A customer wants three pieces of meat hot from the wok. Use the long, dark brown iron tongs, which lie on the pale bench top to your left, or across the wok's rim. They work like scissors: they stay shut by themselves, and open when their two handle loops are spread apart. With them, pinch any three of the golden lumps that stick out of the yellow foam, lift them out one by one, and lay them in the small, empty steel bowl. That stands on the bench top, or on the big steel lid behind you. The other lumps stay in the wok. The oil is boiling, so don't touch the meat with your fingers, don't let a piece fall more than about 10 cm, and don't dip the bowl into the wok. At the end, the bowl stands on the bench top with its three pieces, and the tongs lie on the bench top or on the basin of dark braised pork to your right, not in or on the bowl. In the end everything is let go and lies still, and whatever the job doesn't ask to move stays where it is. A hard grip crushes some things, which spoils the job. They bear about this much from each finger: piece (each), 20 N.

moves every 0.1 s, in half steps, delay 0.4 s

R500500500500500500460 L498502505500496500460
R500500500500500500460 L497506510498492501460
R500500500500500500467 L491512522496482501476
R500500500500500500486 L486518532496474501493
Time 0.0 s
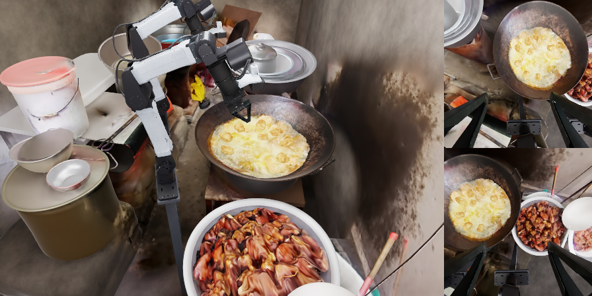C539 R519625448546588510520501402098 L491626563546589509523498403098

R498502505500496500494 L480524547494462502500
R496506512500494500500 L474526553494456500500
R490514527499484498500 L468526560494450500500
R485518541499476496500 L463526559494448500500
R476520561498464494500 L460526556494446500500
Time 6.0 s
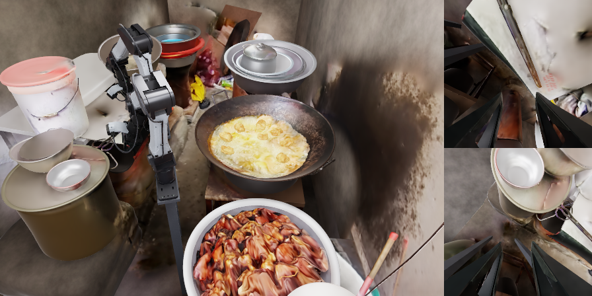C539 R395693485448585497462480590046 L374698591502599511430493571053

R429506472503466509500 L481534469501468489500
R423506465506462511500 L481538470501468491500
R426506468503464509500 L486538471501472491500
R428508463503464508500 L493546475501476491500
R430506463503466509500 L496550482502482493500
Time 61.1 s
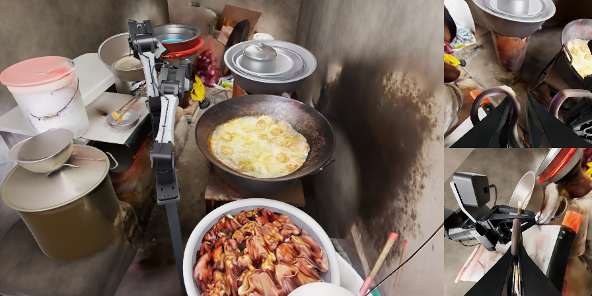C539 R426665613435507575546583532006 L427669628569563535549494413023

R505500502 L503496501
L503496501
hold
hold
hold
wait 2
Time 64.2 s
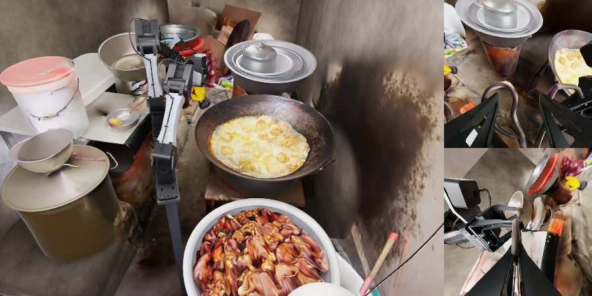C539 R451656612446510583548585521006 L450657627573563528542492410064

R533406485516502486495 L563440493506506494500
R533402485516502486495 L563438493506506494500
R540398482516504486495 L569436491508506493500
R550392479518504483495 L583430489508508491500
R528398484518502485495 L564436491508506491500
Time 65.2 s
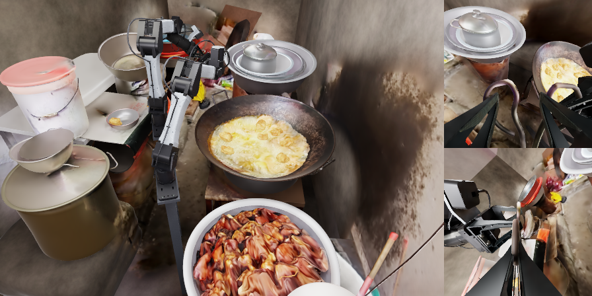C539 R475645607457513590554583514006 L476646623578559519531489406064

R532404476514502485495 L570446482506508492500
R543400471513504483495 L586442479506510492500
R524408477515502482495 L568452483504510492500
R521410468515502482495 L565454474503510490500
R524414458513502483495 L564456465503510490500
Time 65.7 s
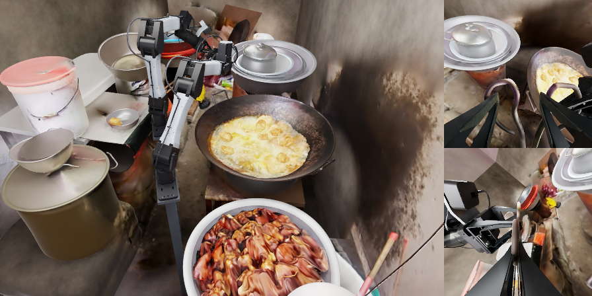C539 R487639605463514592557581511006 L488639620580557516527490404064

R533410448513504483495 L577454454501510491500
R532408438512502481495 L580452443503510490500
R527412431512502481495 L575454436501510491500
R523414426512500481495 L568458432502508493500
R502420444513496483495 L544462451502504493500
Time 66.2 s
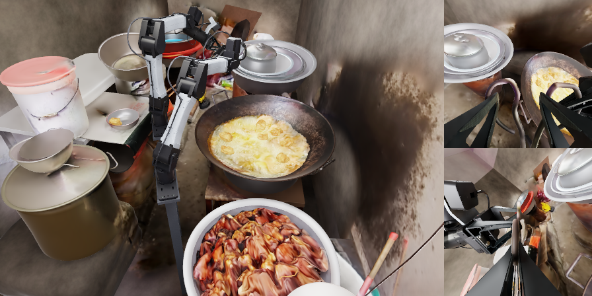C539 R497634601468515594559580508006 L499635616583555512522489403064

R500420443512496481495 L544462449502504493500
R503422440511496482495 L548464443502504493500
R512422430510498480495 L560466433502506493500
R498426446511494482495 L544470449502504495500
R496428446511494482495 L540470450501504496500
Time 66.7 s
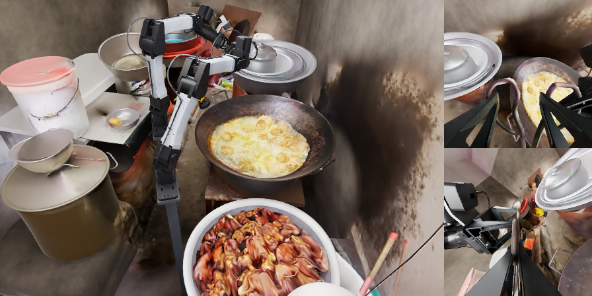C539 R511629590477515596563578502006 L514629604586551505513489401064

R500426443511494482495 L547470446502504495500
R510420431510496480495 L561462432502508493500
R494422445512494479495 L549464445502506493500
R496422446512494479495 L547464446502506493500
R501428442510496480495 L553468444502506493500
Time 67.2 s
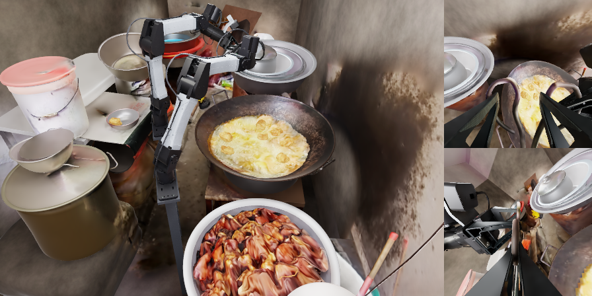C539 R519626580482517597564577498006 L523626595587549501509487401064

R511424433509496478495 L563466432501508491500
R497428448509494478495 L553468446502508493500
R498428450509494478495 L552472448500508494500
R503428448509496478495 L556470447500508494500
R511424439509496478495 L567466437501508491500
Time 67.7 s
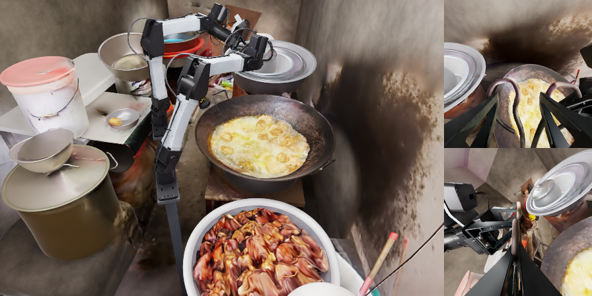C539 R527623571486518597566575495006 L531623585588547498505487401064

R495422455511492477495 L555464450501506491500
R495418455511492475495 L553460450502506489500
R500418449509494476495 L555460445501506489500
R507418440508496474495 L564458434501508489500
R503422435510498473495 L565462425502512487500
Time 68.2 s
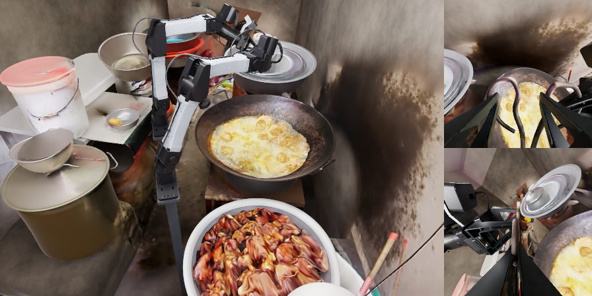C539 R538620558494520598567573489006 L542621572589545491497486401064

R500426432509500471495 L560464422501514485500
R488432445508498474495 L548470435500512487500
R479446444504502475495 L539482429499516490500
R476458436502506474495 L537494422497520491500
R477464432499510473495 L536498414494524489500
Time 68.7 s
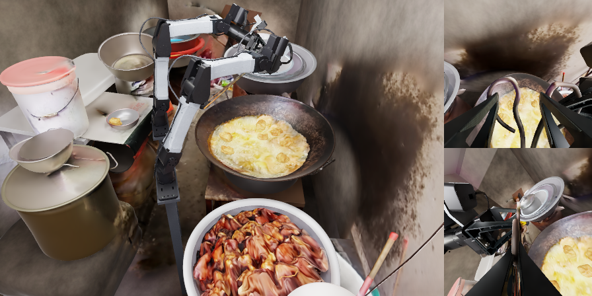C539 R547616547502521598569570484006 L553617561590541485490486402064

R475468434498510471495 L534498414494524487500
R474478441497508473495 L530508420494524489500
R474488448496508476495 L527518425493524492500
R472508461497504478495 L524536439494520494500
R470518474497500480495 L520546453494514496500
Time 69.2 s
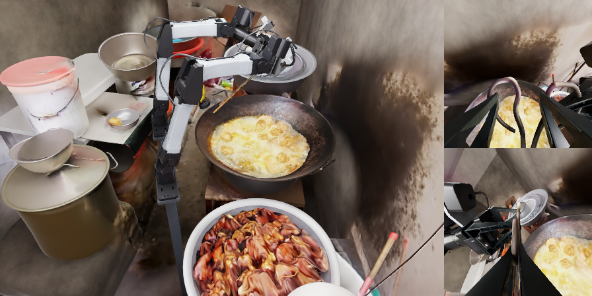C539 R552614533517522596571565473006 L559614546590534472475486404064

R466512488497492484495 L513542470496508499500
R464510500497488486495 L511540482
R463504504501486485495 L509534489
R464504506501486485495 L509532489
R462500507499484485495 L508528491
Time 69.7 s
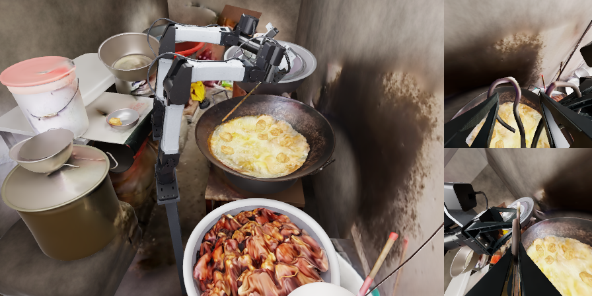C539 R553617522531522592572558461006 L562616534587526459461486409064

R462494507499484485495 L508524491
R464488506501484485495 L509516490
R463488509501484485495 L509516490
R463488509501484485495 L509518490
R463492509502484487495 L508520491
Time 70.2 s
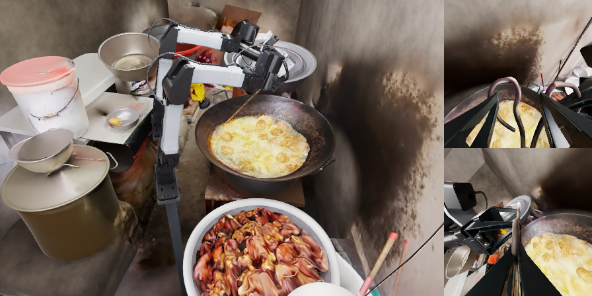C539 R553624521533524591571558459006 L563624533586527457460484410064

R463488509502484487495 L508516493
R463482509502484487495 L508510493
R463476509502484487495 L510504492
R463474509502484487495 L510504492
R463474509502484487495 L510504492
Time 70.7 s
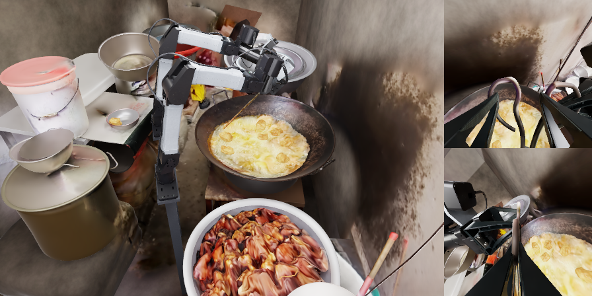C539 R553627521533524591571557459006 L563627532586527457460484410064

R463474509502484487495 L508504493
R462476513502482489495 L506506498
R463478517503482490495 L505508502
R463480517504480492495 L505508502
R463480517502480495495 L506508504
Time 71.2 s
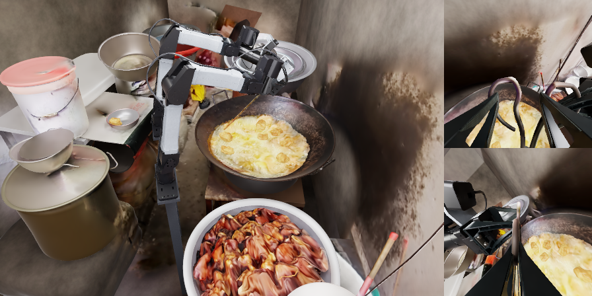C539 R554627520535524591571556458006 L563627532586526456459484410064

R464480519505480496495 L503508503
R464480519505482496495 L503508503
R464480519505480496495 L503508503
R464480519505480496495 L503508503
R464480519505480496495 L509512501
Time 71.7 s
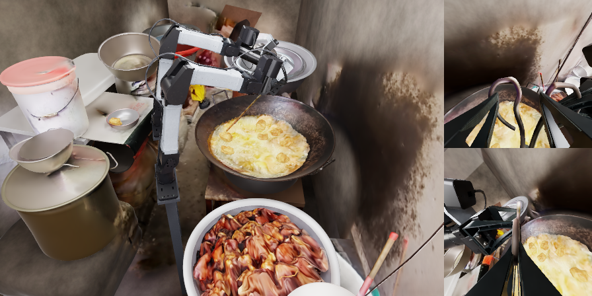C539 R554627519536524590572554457006 L563627531586525455458484411064

R464480519505480496495 L514516497
R464480519506480498495 L514516497
R460480520506480498495 L515520499
R457480523506480498495 L516524499
R457480523506480498495 L515522501
R452478527508478497495 L510520505
R447474531509478497495 L505516509
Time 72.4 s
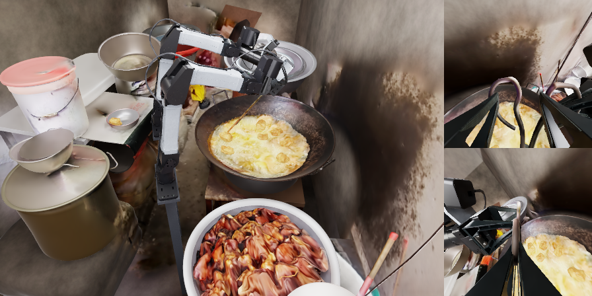C539 R554627519537524590573553456006 L564627530586525455458484411064

R445474531509476497495 L502514512
R444476534510476499495 L500518513
R445472536510476499495 L503514514
R447468535510476499495 L503510514
R447466535510474499495 L503508514
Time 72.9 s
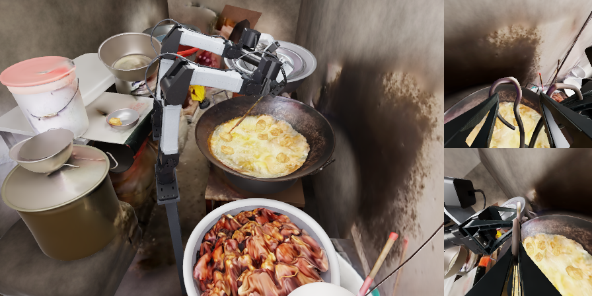C539 R555629518539525589572552454006 L565628529585525454457483411064

R447466535510474499495 L503508514
R447466535510474499495 L503508514
R447466535510474499495 L503508514
R447466535510474499495 L503508514
R447466535510474499495 L503508514
R451466536506472500495 L505506513503496501460
R455466536504470501495 L506506513504496499460
R469460534501468502495 L513506514508496497480
R481456532499466503495 L522508535511488496500
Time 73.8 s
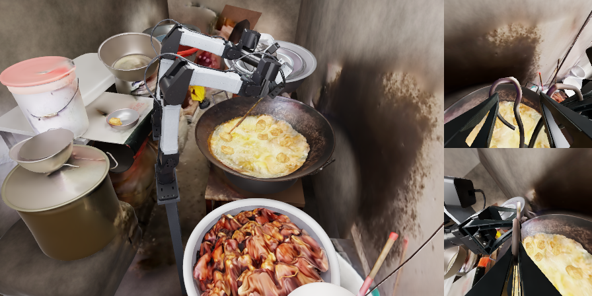C539 R554630518540525588571552453006 L564630529585525454457483411064

R484458533502466499495 L523508536511486496500
R490462533502468495495 L520514533515484495500
R491464530503470497495 L515518526517482494500
R493464530505470496495 L512522523520480495500
R491470529506472498495 L505530526518478498500
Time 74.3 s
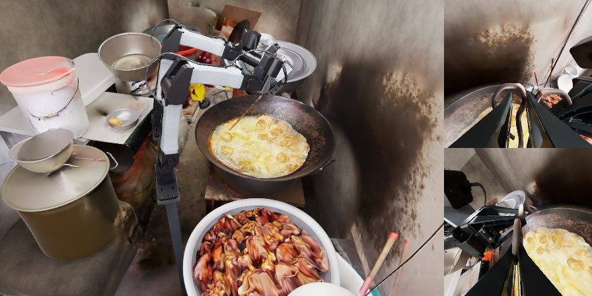C539 R553630519535532588569554453006 L563629525582524448451482415024

R490470527506474498495 L498528524519480500500
R488462525509476495495 L493518522517484500500
R488456525512478492495 L492510520515486499500
R489458523512480492495 L493510517511490501500
R490462520511482494495 L496516514510492503500
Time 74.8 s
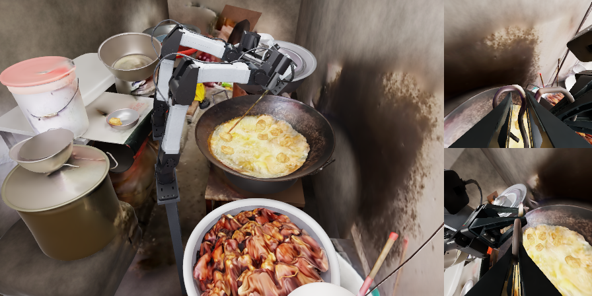C539 R554631521527539588570554454006 L565630527586523454456489411024

R492464520511484496495 L498520511510494503500
R489466518511486496495 L497522510510494503500
R488468515509488495495 L496522506508496504500
R487472511508490497495 L493526504506498506500
R487478511508490497495 L494532502507500508500
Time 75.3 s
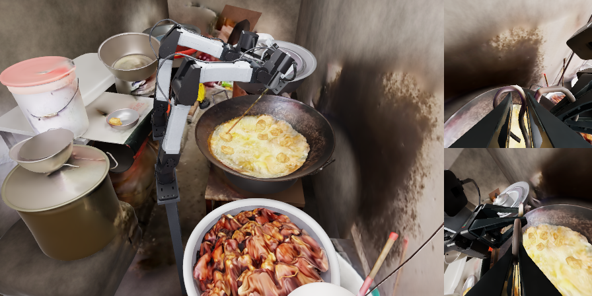C539 R554630522523538589573554458006 L565629529589522459460492409024

R486484509506492498495 L494538502506500511500
R488486508504492499495 L496540501506500511500
R488486508504492499495 L496540501506500511500
R488486508506494498495 L496538501504502511540
R486486507508496497495 L499536503502504512540
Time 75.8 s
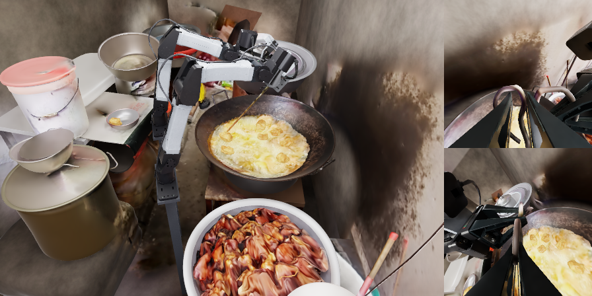C539 R554628523522536591574554460006 L565626530590520462462495407024

R483490506508498497495 L501528491498512511525
R480500505506504500495 L504518473495522510507
R478504503505504502495 L503518472493524511505
R471502502507508502495 L500516470491524511500
R466498499510510499495 L500506475489522510500
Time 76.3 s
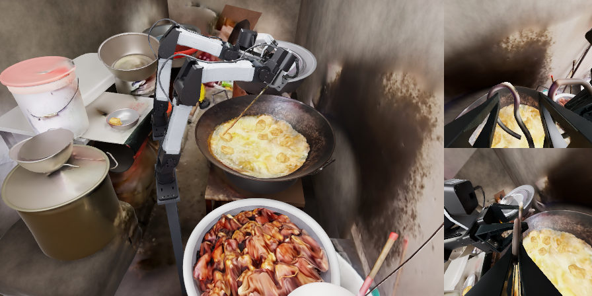C539 R555626523521533592577553464006 L565627535592522467468494405061

R464494500512510498495 L499502479490518508500
R462496500511510502495 L499506484490514508500
R463500504508508506495 L500512487491508510500
R466500505506506506495 L501514491491506510500
R470498504504504505495 L502512493491504510500
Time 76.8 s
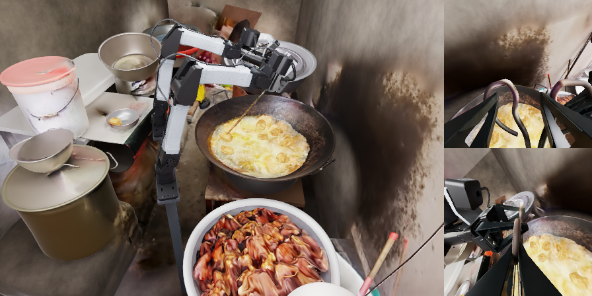C539 R555626523526525593578551465006 L566628535589524462463490407065

R470496506502502506495 L502512493491504510500
R470494506 L504510492492504509500
R470494506 L504510492492504509500
R470494506 L504510492492504507500
R470494506 L502510495492504507500
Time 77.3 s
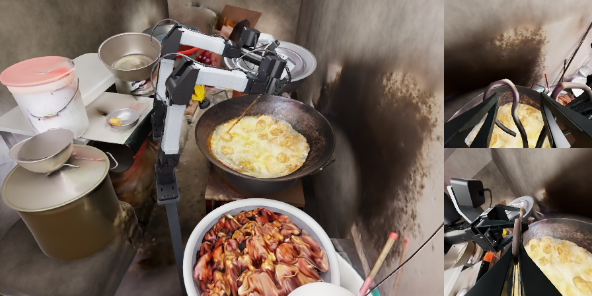C539 R554627522529521593578552464006 L566628534588524459461489409066

R470494506 L502510495492504507500
R470494506 L504510492492504507500
R468502507 L500518494492504507500
R466508505 L497524492492504507500
R461528505 L493544492492504509500
R456548507 L487566494493502511500
R454566507499500509495 L484584497493500511500
R453566510500498506495 L483586500493500511500
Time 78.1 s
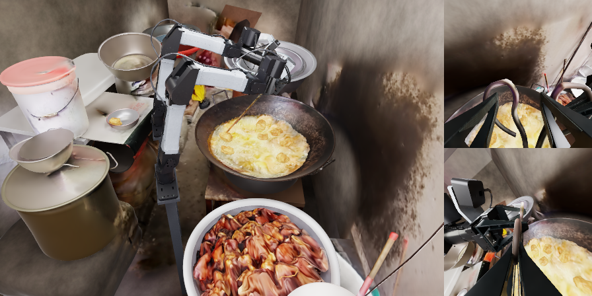C539 R554626522530520593578552464006 L566628534588524459460488409066

R457544510500498506495 L487562500493500511500
R456536513500498506495 L485556501495500510500
R454534514 L484552503494500508500
R452536514500498506495 L482556504495500510500
R452532514500498506495 L482552504495500510500
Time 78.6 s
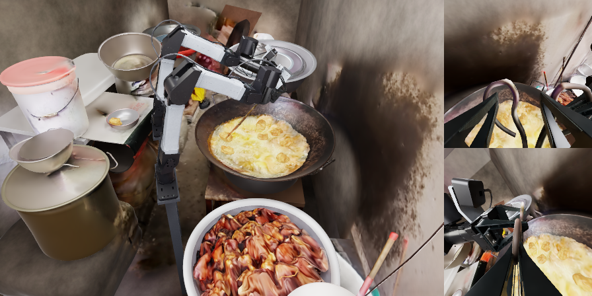C539 R552636522531520593577552463006 L564637533587524457459487410066

R455524516 L484540503496500508500
R454518514 L484536503496500508500
R456516513 L484534503496498508500
R456514513 L486530503496498508500
R456512513 L486528503496498508500
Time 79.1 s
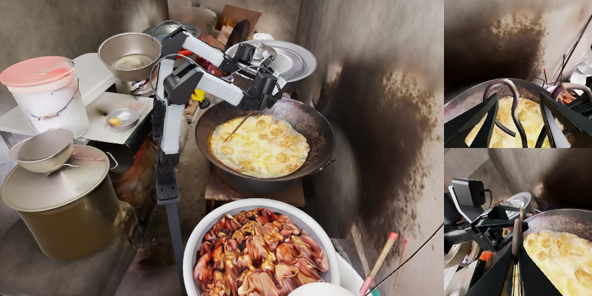C539 R550643522532521593577552462006 L561644533587524457459486410066

R456510515 L487528505498498507500
R458506514 L489522504498500507500
R460506512501496504495 L488522502498500507500
R462506511502496506495 L490522501499500509500
R462506511500496506495 L489522499499500509500
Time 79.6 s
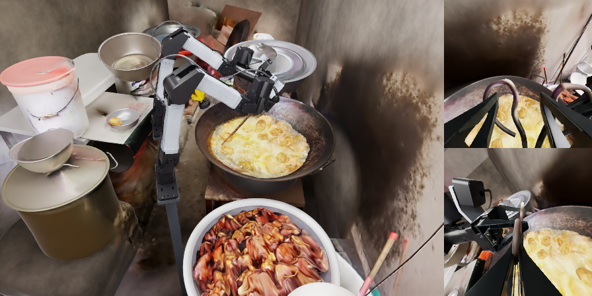C539 R548646523532521592577552462006 L560648534587524457459486410066

R462506511500496506495 L490522501499500509500
R462506511500496506495 L490522501499500509500
R462506511500496506495 L490522501499500509500
R462506511500496506495 L490522501499500509500
R462506511500496506495 L489522499499500509500
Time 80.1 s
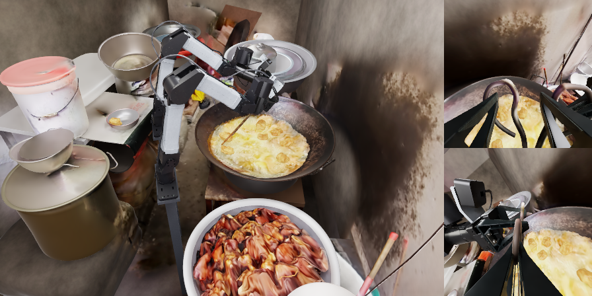C539 R548646523532520593577551462006 L560648534587523457459486410066

R469504508500496506495 L491518499497498510460
R477504508498494507495 L493514498495498510460
R502510499493496511495 L499504498495496510479
R530516490491500516495 L504498499496494512500
R536514488492502513495 L506492500496496508500
R538516483495506510495 L509484501
R533516480494510508495 L508482504
R531516481496514508495 L507482502
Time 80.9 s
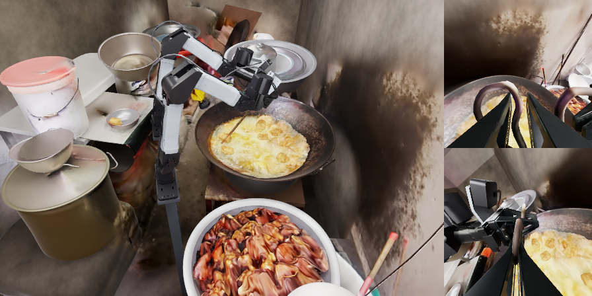C539 R545643525526521594580550467006 L559649533586524456459482410025

R529504480496516508495 L504472501
R529490480497516510495 L506458500
R529458480496516508495 L508428499
R527430480498516505495 L508400499504500494500
R525414481499516503495 L506382498506500492500
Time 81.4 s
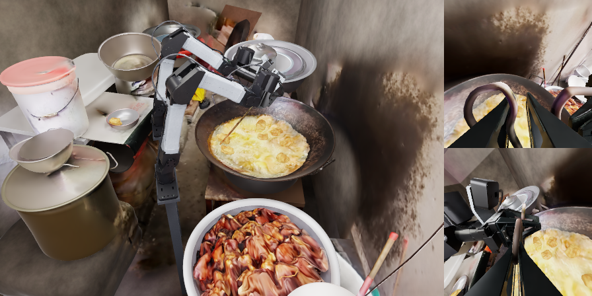C539 R546643526520523595581551471006 L560648533587526457462479410025

R521404480500516500495 L504370499506500487500
R518418479500516500495 L501386496506502487500
R516438478498516501495 L498404494504502488500
R513464476499516503495 L496432493505502490500
R513482476499516503495 L496452493505502490500
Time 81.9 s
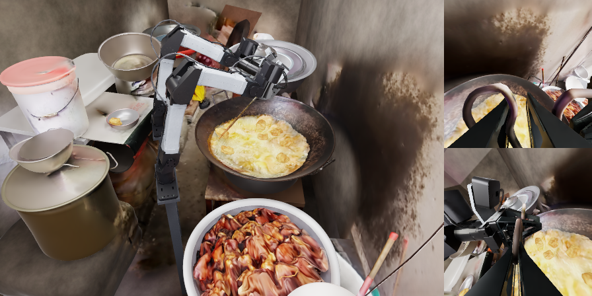C539 R548633526519525595579554470006 L562640533585531458464477410025

R511490477497516503495 L494460494503502490500
R512492479497516503495 L494460494504502492500
R512490479497516503495 L494462494504502492500
R512490479497516503495 L494460494503502490500
R514492480499516503495 L494462496504502492500
